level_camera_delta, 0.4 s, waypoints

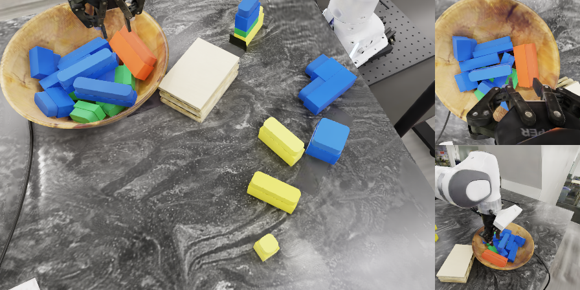R -205 542 539, -11 99 7, 90 6 43, 46. Camera 685, 0 89 45, 100 0 0

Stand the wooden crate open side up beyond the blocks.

R534478469518558517501
